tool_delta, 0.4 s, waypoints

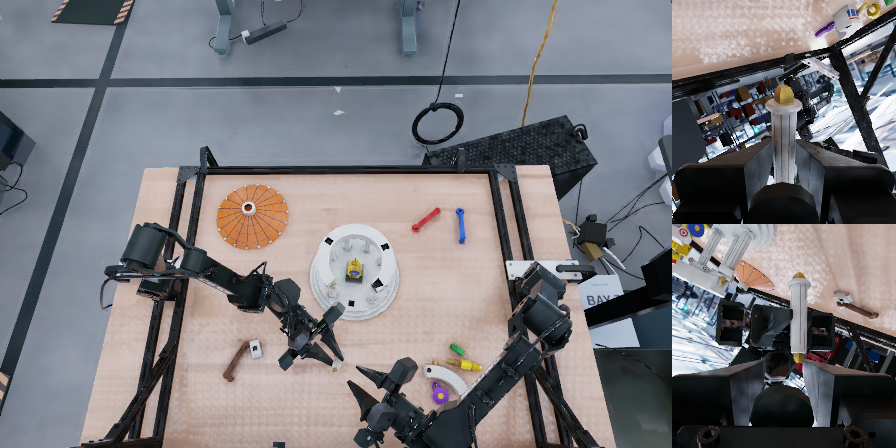R 22 860 47, -73 30 62, -46 46 -76, 32. L -22 914 86, 70 23 -67, 70 -40 60, 18. Camera 1040, -2 91 41, 100 2 0

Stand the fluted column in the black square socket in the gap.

R500500500500500500499 L497508505498494503482
